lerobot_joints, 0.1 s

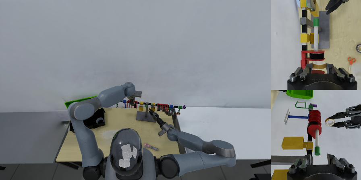R joints -134 -9 64 123 -20 -12 40, 481 -162 298, 80 59 7, -9 1 100, 40. L joints 96 82 -75 -86 -71 34 54, 523 -8 358, 25 -7 -97, -95 17 -26, 35. Camera -111 -51 1242, 68 2 -74, 0 -100 -3
{"right_j1.pos": -133.7, "right_j2.pos": -9.0, "right_j3.pos": 63.9, "right_j4.pos": 123.2, "right_j5.pos": -19.5, "right_j6.pos": -11.6, "right_j7.pos": 39.6, "right_grip.pos": 39, "left_j1.pos": 95.6, "left_j2.pos": 81.8, "left_j3.pos": -74.9, "left_j4.pos": -85.7, "left_j5.pos": -71.2, "left_j6.pos": 34.0, "left_j7.pos": 54.3, "left_grip.pos": 34}

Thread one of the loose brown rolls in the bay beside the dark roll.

{"right_j1.pos": -133.7, "right_j2.pos": -9.0, "right_j3.pos": 63.9, "right_j4.pos": 123.2, "right_j5.pos": -19.4, "right_j6.pos": -11.6, "right_j7.pos": 39.5, "right_grip.pos": 39, "left_j1.pos": 94.7, "left_j2.pos": 82.5, "left_j3.pos": -73.7, "left_j4.pos": -86.5, "left_j5.pos": -72.3, "left_j6.pos": 34.4, "left_j7.pos": 52.5, "left_grip.pos": 0}
